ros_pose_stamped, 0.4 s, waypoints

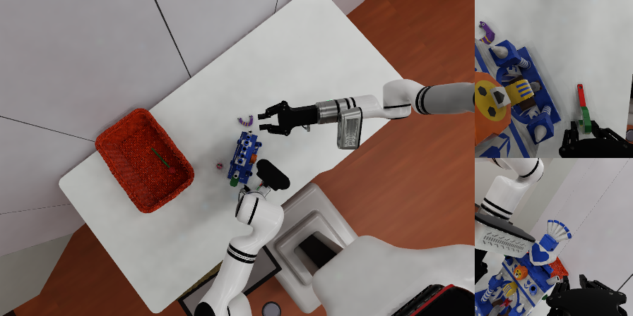R 460 -66 221, 52 84 -15, 72 -33 61, 23. L 312 70 29, 1 -7 -100, -98 -18 0, 28. Camera 381 80 825, 8 -6 -100, -61 -79 0
right_pose: {position: {x: 0.4605, y: -0.0662, z: 0.2215}, orientation: {x: -0.504, y: -0.566, z: -0.643, w: 0.116}}
right_gripper: {position: 0.0233}
left_pose: {position: {x: 0.3115, y: 0.0701, z: 0.0285}, orientation: {x: 0.769, y: -0.638, z: 0.026, w: 0.021}}
left_gripper: {position: 0.0283}

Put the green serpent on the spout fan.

right_pose: {position: {x: 0.4605, y: -0.0663, z: 0.2215}, orientation: {x: -0.504, y: -0.566, z: -0.642, w: 0.116}}
right_gripper: {position: 0.0237}
left_pose: {position: {x: 0.3115, y: 0.0702, z: 0.0282}, orientation: {x: 0.769, y: -0.639, z: 0.027, w: 0.025}}
left_gripper: {position: 0.0120}
